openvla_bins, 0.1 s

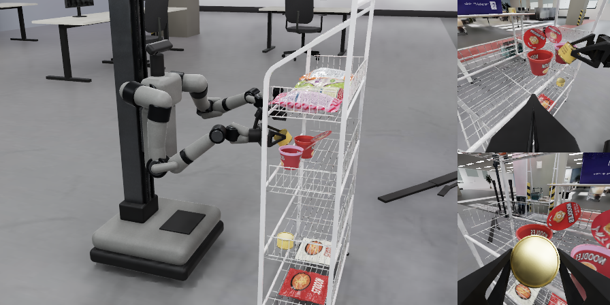R 205 -70 1924, 98 -2 21, 20 34 -92, 62. L 245 -150 2134, 39 51 -77, -92 14 -37, 0. Base. Camera 427, 0 -94 -34

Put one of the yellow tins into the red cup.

134 115 123 128 130 126 56 128 128 128 128 128 128 0 128 128 128
